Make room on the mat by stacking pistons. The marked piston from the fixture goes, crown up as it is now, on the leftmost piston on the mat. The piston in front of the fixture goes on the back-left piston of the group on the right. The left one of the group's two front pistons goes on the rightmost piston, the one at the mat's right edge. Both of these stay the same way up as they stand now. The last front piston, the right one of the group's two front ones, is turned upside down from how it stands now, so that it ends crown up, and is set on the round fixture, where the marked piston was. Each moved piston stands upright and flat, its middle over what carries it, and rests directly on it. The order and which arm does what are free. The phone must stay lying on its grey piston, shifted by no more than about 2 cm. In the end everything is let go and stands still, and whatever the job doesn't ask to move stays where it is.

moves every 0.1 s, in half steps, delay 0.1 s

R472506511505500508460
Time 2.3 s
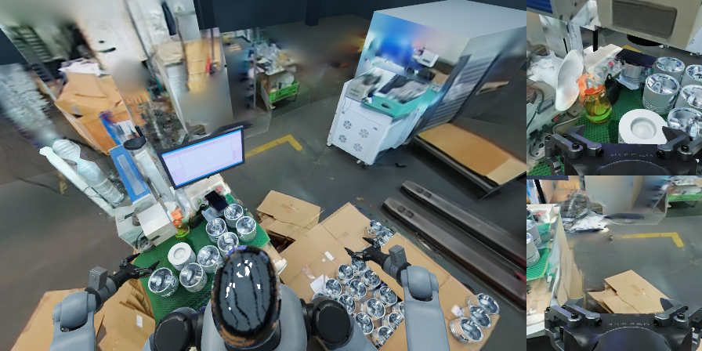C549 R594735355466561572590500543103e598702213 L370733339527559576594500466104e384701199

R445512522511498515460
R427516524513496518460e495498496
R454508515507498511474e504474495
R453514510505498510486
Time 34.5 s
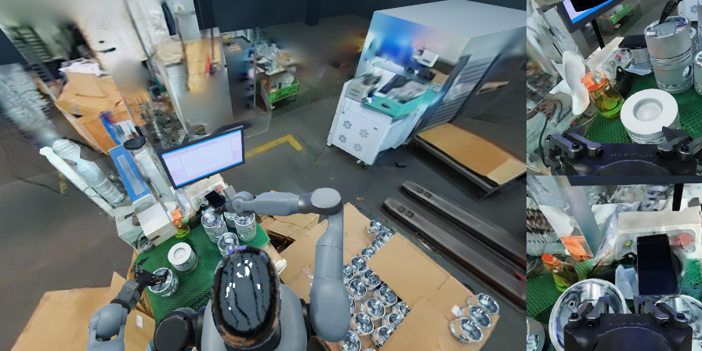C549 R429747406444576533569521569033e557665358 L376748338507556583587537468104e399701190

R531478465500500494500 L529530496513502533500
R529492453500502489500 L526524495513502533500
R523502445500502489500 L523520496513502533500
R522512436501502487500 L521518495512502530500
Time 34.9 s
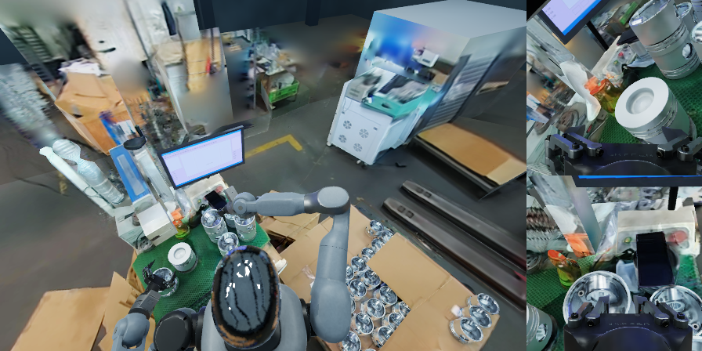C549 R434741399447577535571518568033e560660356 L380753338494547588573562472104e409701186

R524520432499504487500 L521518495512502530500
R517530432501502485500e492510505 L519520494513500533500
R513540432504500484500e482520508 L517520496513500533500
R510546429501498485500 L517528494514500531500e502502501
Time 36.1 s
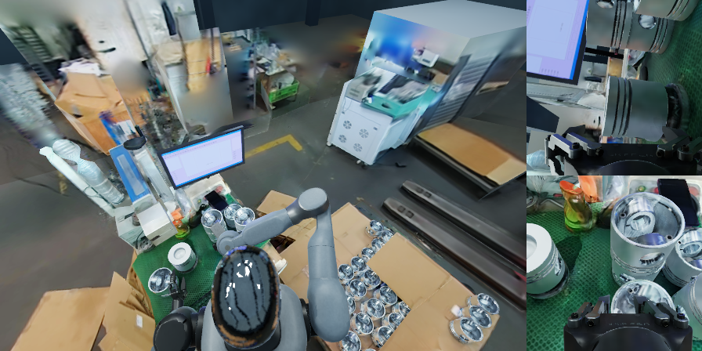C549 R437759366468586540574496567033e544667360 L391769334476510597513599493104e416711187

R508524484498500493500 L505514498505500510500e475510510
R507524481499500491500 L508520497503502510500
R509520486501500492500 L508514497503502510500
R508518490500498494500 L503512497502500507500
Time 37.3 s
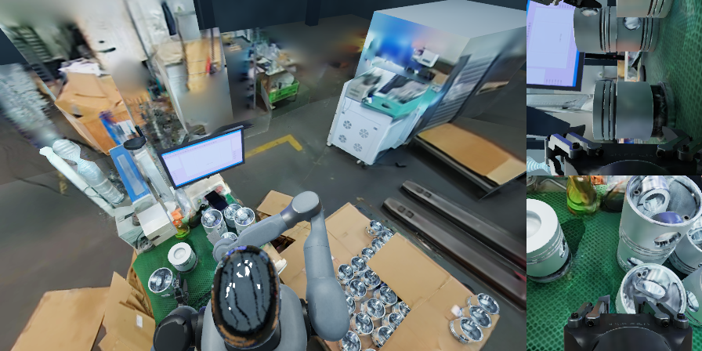C549 R437764360473588539574492567033e539673361 L393774333476501597500600499104e413716190

R509510499
R508510501
R508510501
R506506500
R506506500
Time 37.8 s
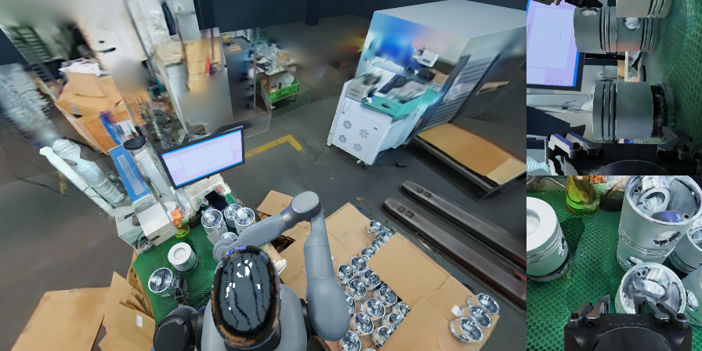C549 R437764360473588539573492568033e539673361 L393774333476501597500600499104e413716190

R506506500
R506506500
R506506500
R504504500
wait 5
R495520509 L498500516
R489540517 L499500532
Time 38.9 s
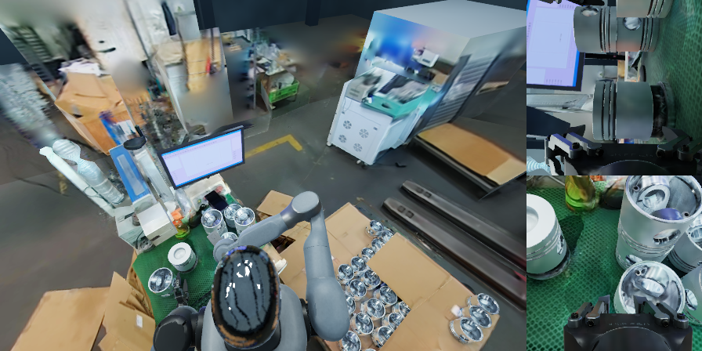C549 R438765360474588539573491568033e539674361 L393774333476501597500600499104e413716190

R486546520 L499498536
R487538518e493546502 L498496529
R490530515e497548501 L498496523
R495518509 L499498515
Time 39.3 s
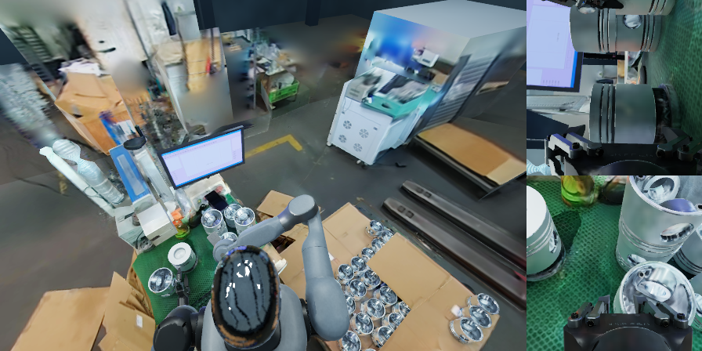C549 R436774364474588539573491568033e537680361 L392774339476501597500600499104e411720192

R494512511 L498498512e484504509
R492512510 L498500512e484504509
R495514509 L498498512
R493512506e501532498 L498500510
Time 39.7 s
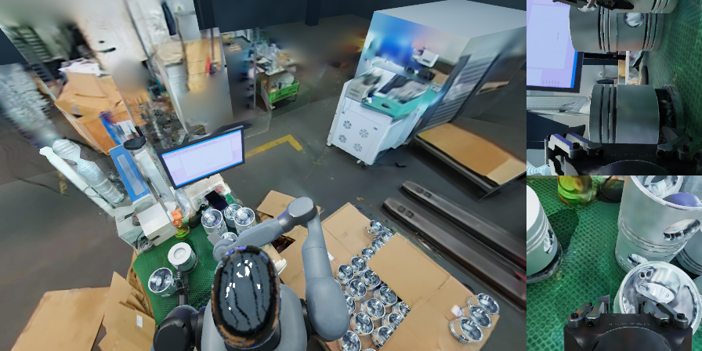C549 R435777365474588539573491568033e537685361 L392774342476501597500600499104e409722194

R495510507e503536497 L499500508
R496508505 L497500507
R495506509 L497500507
R495508507 L497500507
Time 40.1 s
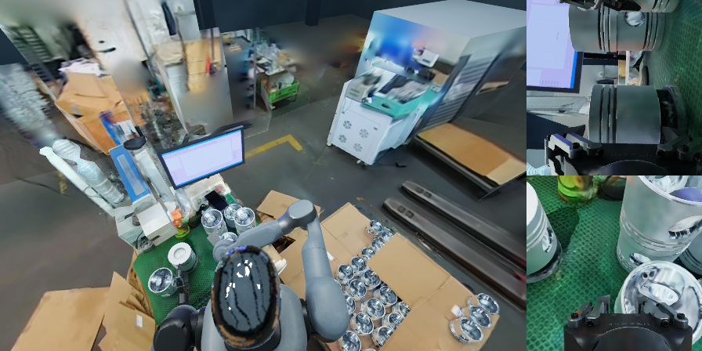C549 R434779366474588539573491568033e537689361 L392774343476501597500600499104e409723195

R496506505 L498500506
R497502503e501518498
Re501518498
hold
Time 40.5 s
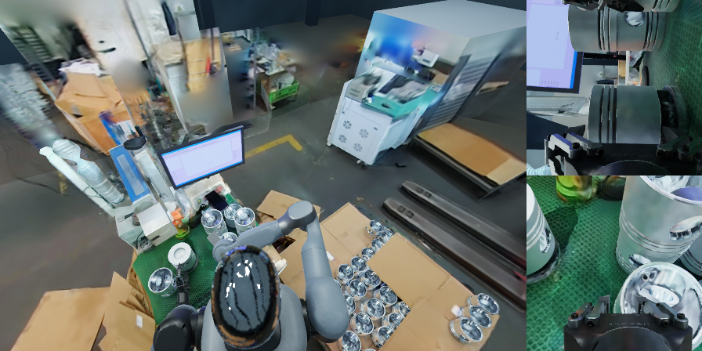C549 R434780367474588539573491568033e537690361 L392774344476501597500600499104e409723195

hold
hold
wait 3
R500500500501500498467 L499500502499500502460
R500500500501500498467 L500500500499500502460
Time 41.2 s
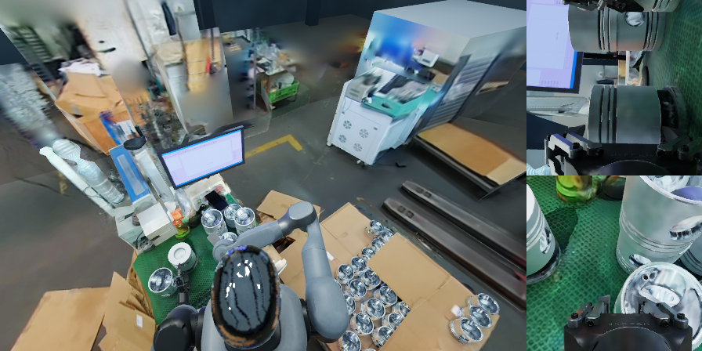C549 R434780367474588539573491568028e538691361 L392774343476501597500600499101e409723195

R498500499500500500477 L500500500500502500460
R500500500500500500488 L499500502500502500460
R501500498500500500489 L499476502500500500460
R499500497500500500489 L499452502
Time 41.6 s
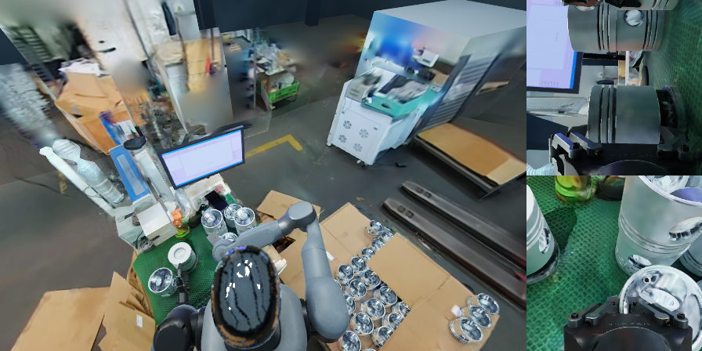C549 R434780367475588539573491568012e537691361 L392774343476502597500600498098e409722195

R501480496 L499420502
R504462495e515494501 L502394507506500500490
R501434498e516480502 L504366512510502502490
R492412505 L508358514512504502490
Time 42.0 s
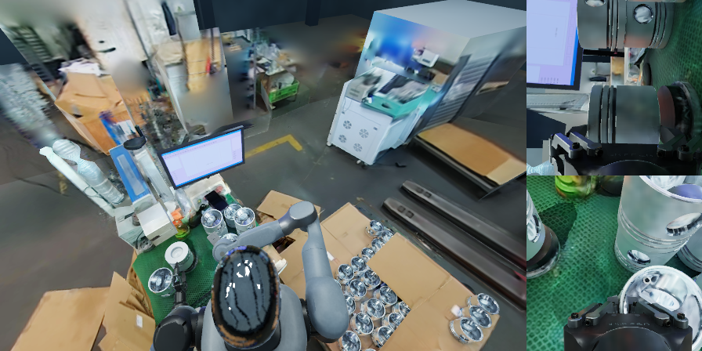C549 R436778365477590538573491568011e538690361 L391765342474507596502600494098e408715191

R488434508504498506490 L507400511509502504490
R490466509504498506490 L508442512509502504490
R496488505 L505470508506502502490
R494488504 L503472508506502502490
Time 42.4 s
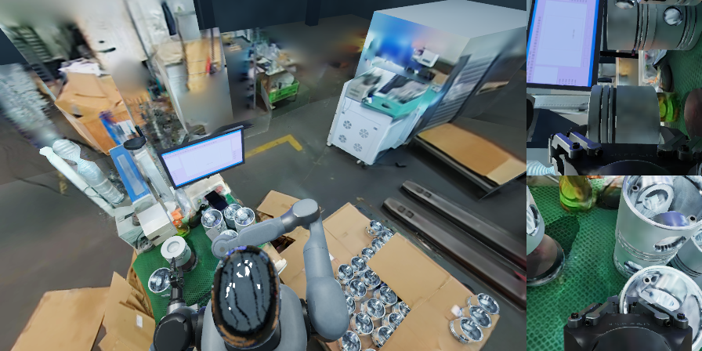C549 R435770366475589538573492568011e540687361 L391754342475505597502600495098e407709189

R494488504 L505470508507502503490
R494488504 L505466508509502504490
R494488504 L505466508507502503490
R494488504 L503466508507502503490
